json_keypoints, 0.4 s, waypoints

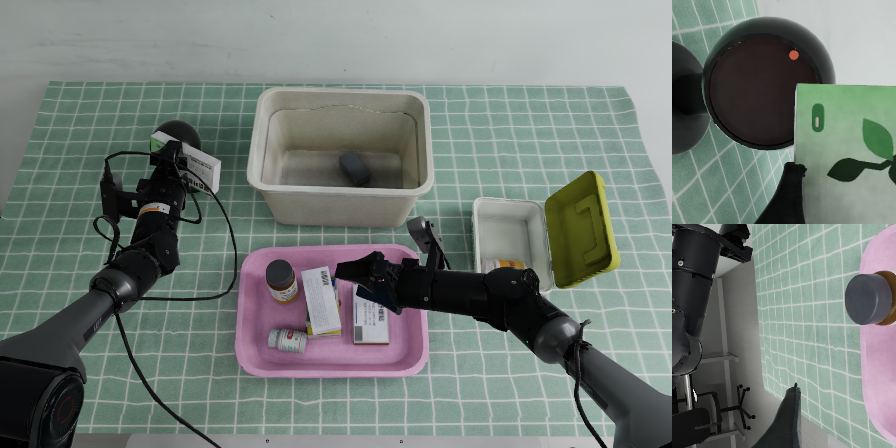R 265 -28 186, 26 87 -41, -3 -42 -91, 73. L 475 275 186, 95 9 -31, 32 -25 91, 61. Camera 5 -3 862, 46 0 -89, 0 -100 0
{"right": {"points": [233.5, -132.2, 235.9, 266.0, -7.9, 228.5, 263.4, -47.3, 143.9]}, "left": {"points": [361.1, 265.0, 223.1, 487.7, 265.4, 222.4, 461.6, 285.3, 148.8]}}

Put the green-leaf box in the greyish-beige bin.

{"right": {"points": [240.1, -87.0, 263.7, 256.2, 25.3, 203.0, 266.0, -46.0, 144.5]}, "left": {"points": [397.3, 222.5, 300.2, 513.3, 177.5, 281.4, 494.3, 218.1, 220.1]}}
